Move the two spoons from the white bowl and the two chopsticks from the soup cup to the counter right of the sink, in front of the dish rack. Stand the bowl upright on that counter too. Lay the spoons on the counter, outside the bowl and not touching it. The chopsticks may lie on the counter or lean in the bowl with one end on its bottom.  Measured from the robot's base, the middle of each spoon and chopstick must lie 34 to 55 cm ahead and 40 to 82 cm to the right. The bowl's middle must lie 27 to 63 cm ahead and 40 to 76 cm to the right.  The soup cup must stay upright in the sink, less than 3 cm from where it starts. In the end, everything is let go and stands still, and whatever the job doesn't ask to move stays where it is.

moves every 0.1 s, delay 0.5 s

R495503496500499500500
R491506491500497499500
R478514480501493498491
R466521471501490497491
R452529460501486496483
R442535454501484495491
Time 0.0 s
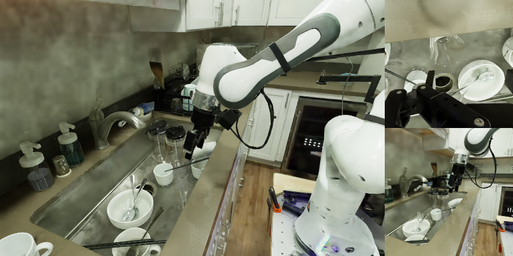C528 R499604386479598495458486410088e614493349

R435539451501483494483
R432541450501482493492
R430542451502482493484
R429543452502481493491
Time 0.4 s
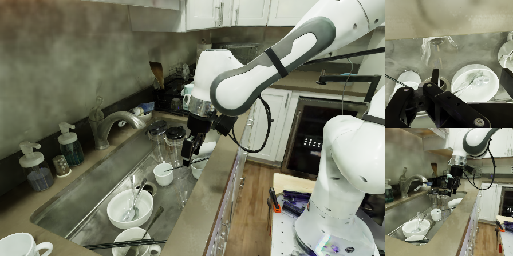C528 R496608380481598494464488408078e609493350

R429543452502482494483
R430543451502482494491
R436539456502484494487
R441535460502485494494
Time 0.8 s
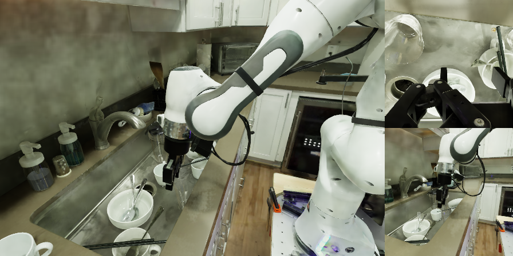C528 R481618364488599493480491402060e589493353

R454526471502489494492
R464518479502492495500
R477509490501495496500
R486502496501497497500
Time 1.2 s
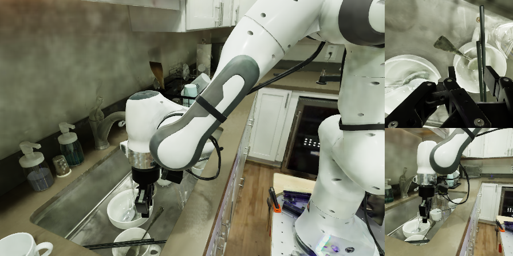C528 R463630348494600493499493400042e567500354

R492498500501498498500
R496497501
R498497501
R498497501
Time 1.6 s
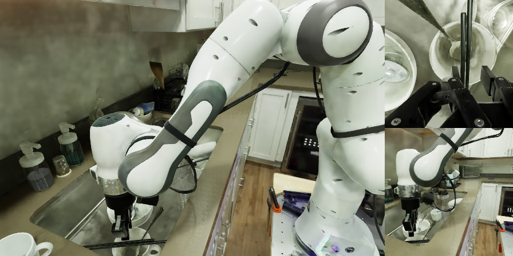C528 R451638338498600494510494401033e552509353

R498498501
R498499500
hold
hold
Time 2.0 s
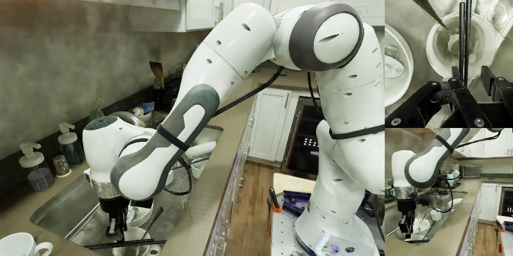C528 R449639337499600494511494401033e549511353

hold
hold
hold
hold
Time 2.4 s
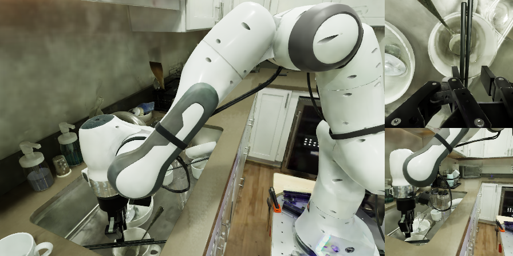C528 R448638338500600495512495401033e549511353

hold
R500505500
R500511499
R500521499
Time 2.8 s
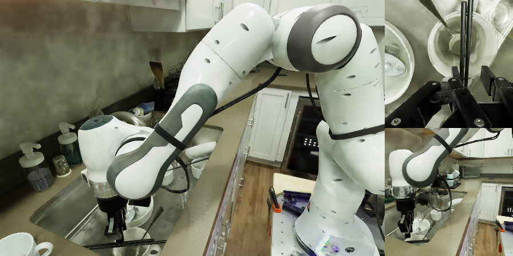C528 R448639338501600495512495401033e548511353

R499530498
R497531498
R495529498
R494522499
R494516499
R494509500501502503500
R494504500501502503500
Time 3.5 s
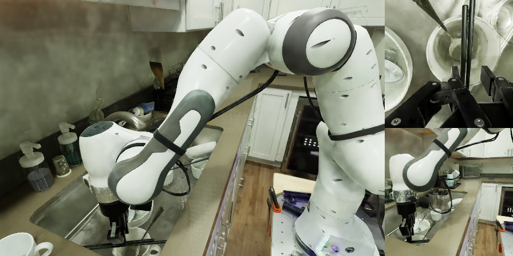C528 R449644337503600495513494401033e547513353

R494501501501502503500
R494501501501502503500
R495501502501502503467
R495502502501502502466
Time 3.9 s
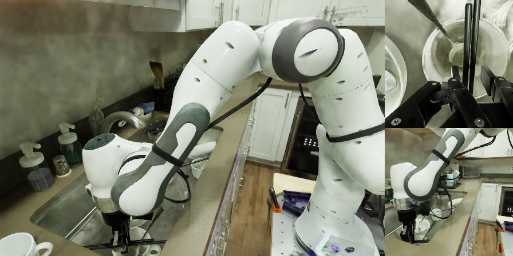C528 R450650337503600494513494401033e543516353

R497502501500502502469
R498502501500502501479
R499495501500501501487
R500488501500500500487
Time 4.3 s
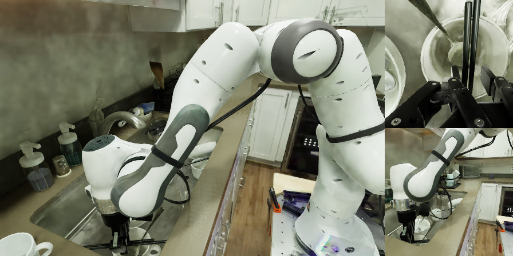C528 R449651337503600494514494401032e543516353

R501474505500500500488
R501460510
R503457512
R507458512
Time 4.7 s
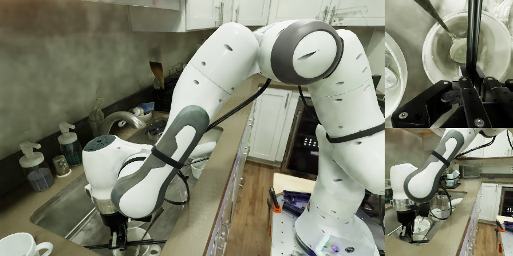C528 R448651337501600495512495401012e543516353

R510470508
R511481505499499497490
R511490503498499497490
R511494502498499497490
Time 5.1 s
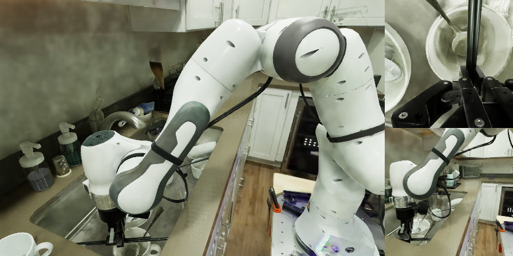C528 R446646338499600495512496401012e544515353

R511495501498499497490
R511495501498498497490
R510494500498498497490
R508494499
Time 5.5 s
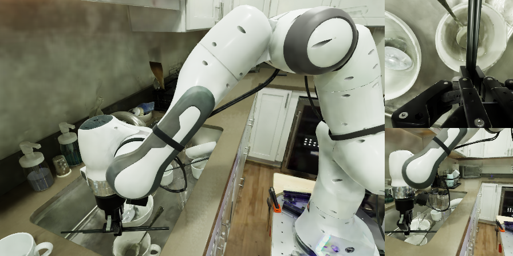C528 R445639340498600496511497401012e548512353

R505495498
R503497497
R502499498
hold
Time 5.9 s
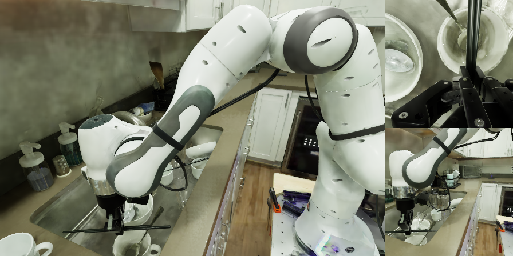C528 R446639341500600496511496401012e548512353

hold
hold
R498501500
R498501500
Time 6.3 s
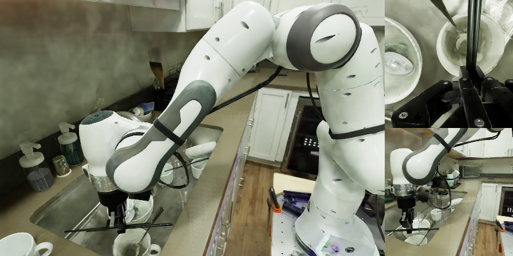C528 R448637341501600495512495401012e549511354

R498501500
R498501500
R498501500
R498501500
R500494505
R502488510
R508471524
R515456535
R529445550501502500490
R541441559501504500490
R556450565501507500490
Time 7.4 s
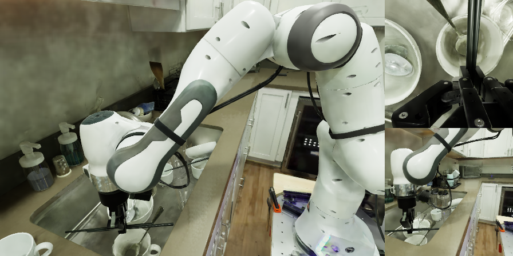C528 R448637341501600495512495401012e550510354

R567461566501509500490
R574474565502511500490
R578482564502512500490
R579485562502513500490
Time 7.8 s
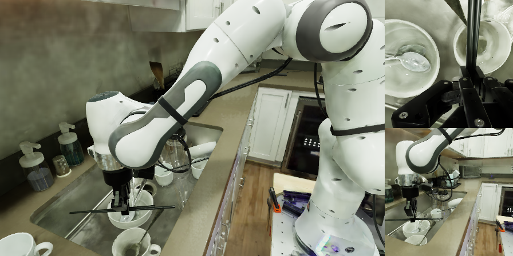C528 R450626352501600495511494401012e556506356

R577486561502513500490
R575485562502513501490
R574485563502512501490
R572487566503512500490
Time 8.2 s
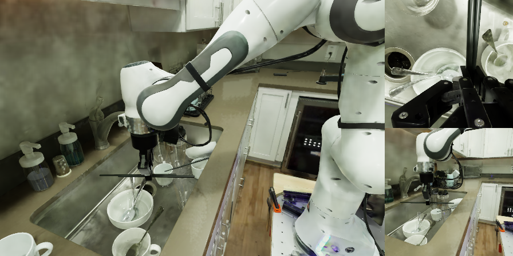C528 R466615374501600496502496400012e573498358

R571488568503511500490
R567490570503510499490
R564492572503510499490
R560495575503509499490
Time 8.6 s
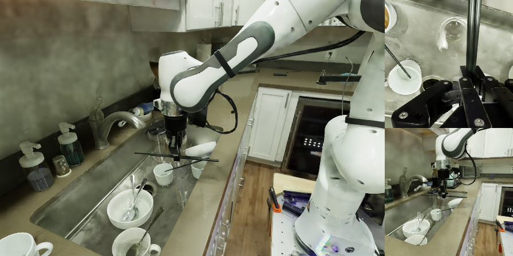C528 R488611394500600496487496401012e588494358

R557497577503509499490
R553499580502508498490
R548500584502508498490
R543502590502507498490
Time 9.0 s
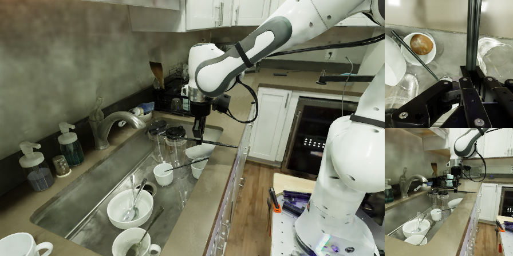C528 R508608415499600497475497403012e598492357

R541506593502507497490
R538508595501507497490
R536509596501507497490
R532519590500506497490
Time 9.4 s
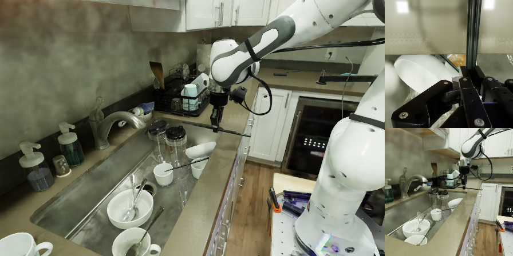C528 R525607437498600498465497406012e601493359

R529528583500506497490
R518537561500504497490
R509542542500502497490
R500535527501501497490
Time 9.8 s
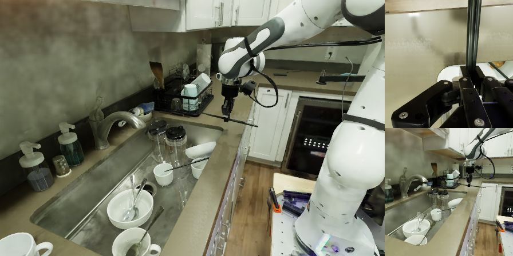C528 R540607462497600500457499410012e595494367

R497526519
R497513516
R497504514
R497501512
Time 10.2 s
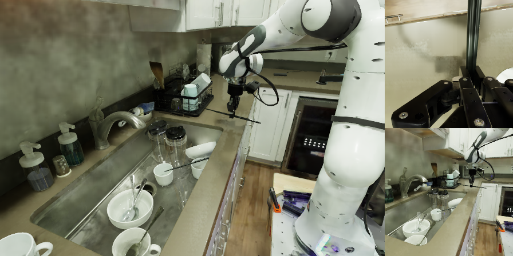C528 R549614482498600499452498412012e585498379

R498502511
R498502511
R498502510
R499502507
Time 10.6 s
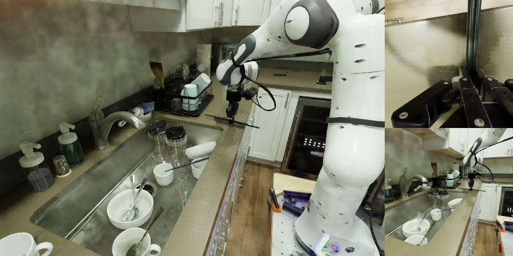C528 R550622485500600497451498413012e580502384

R499501504
hold
hold
hold
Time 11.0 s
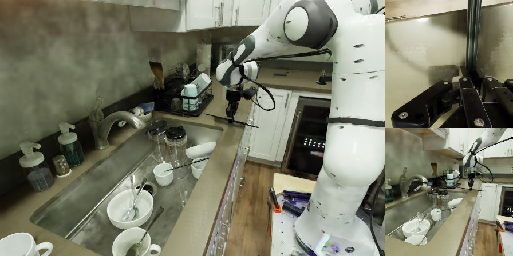C528 R549622486500600499451499413012e580502384

hold
R501500499500500500518
R501500499500500500518
R501492499500500500518
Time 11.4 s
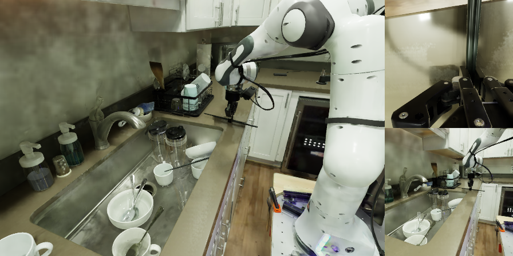C528 R549622488500600500451500413012e579502385

R501484499500500500516
R496467490500501500507
R491451479500503500500
R479455452499507499500
R469465429498510499500
